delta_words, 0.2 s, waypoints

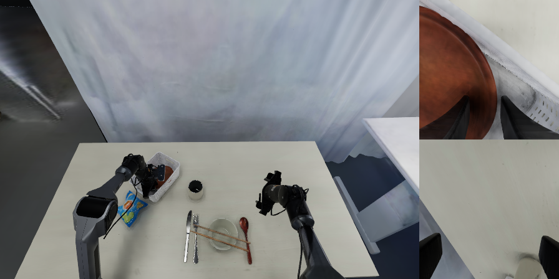R 235 753 392, -10 85 51, -40 44 -81, 86. L -231 910 488, 22 97 6, 5 5 -100, 26. Camera 955, 2 75 66, 100 -3 0

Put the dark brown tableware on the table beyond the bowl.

R right 0 L right 8 down 4 near 1 tipright 1 close 26
